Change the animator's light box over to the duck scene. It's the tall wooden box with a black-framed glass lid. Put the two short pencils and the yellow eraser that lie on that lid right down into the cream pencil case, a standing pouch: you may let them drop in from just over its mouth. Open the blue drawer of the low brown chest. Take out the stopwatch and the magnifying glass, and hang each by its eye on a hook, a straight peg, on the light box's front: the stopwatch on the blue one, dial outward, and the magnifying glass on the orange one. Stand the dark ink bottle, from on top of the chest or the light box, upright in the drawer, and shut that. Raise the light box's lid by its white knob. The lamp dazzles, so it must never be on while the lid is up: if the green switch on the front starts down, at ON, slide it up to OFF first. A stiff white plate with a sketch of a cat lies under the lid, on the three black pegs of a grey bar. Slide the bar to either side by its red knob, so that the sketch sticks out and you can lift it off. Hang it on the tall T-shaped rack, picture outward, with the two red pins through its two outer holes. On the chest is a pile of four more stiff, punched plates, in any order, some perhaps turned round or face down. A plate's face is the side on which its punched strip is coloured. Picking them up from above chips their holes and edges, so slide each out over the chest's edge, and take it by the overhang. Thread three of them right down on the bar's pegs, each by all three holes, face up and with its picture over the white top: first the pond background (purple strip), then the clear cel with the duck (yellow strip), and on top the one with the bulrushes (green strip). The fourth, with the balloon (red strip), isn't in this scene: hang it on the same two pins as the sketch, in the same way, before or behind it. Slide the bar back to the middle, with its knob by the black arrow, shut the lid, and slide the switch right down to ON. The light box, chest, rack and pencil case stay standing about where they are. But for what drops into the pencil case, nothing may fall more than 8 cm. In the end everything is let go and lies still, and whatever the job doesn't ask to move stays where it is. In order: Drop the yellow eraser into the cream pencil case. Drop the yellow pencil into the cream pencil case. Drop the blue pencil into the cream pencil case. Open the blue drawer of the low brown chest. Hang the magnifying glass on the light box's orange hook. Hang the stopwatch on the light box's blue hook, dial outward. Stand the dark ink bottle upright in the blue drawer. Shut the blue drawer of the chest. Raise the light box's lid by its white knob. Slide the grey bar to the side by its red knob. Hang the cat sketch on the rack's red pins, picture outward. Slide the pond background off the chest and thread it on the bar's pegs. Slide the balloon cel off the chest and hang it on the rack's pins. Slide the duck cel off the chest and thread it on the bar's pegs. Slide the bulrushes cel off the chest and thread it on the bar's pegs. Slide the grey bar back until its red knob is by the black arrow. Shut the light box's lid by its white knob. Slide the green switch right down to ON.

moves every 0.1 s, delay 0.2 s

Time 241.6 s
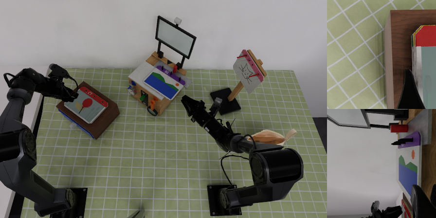C564 R529671340434506575503600495014 L418685353536586536582488445030

R432518469497486497500 L523502486
R430520478498486497500 L525502484
R428519484499487498500 L525502483
R429517488500487498500 L521501485
R432516489501488499500 L518501487
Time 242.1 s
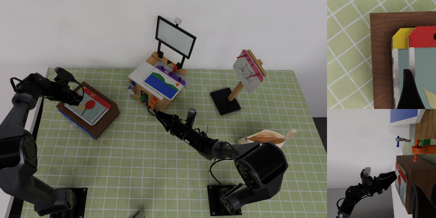C564 R500677327419509559507600494014 L425685349536586537582490444030

R440516489501489500500 L514501490
R447517489500490500500 L511501492
R455514490500491500500 L508501494
R460511490501492501500 L507501495
R467508493501494501500 L506501495
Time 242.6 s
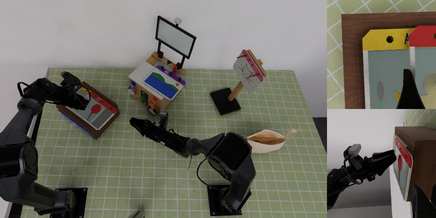C564 R478683322412508547507600496014 L430685346536586537582489444030

R471506496501496502500 L505501495
R477503500501497502500 L505501496
R481501502502498502500 L505501496
R484500503 L504498496
R486499502501499502500 L503495497
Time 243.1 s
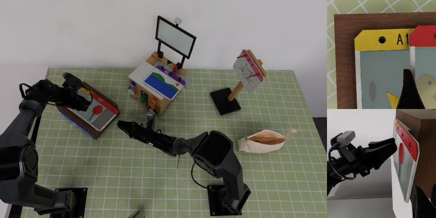C564 R466686321409505541504600497014 L432685344536586537582489444030

R489500501 L501486500501499501500
R492500500 L499477504502499500500
R493500499 L499463516508497500500
R493500499501499501500 L498455525512496499500
R494501498 L498454527514494499500
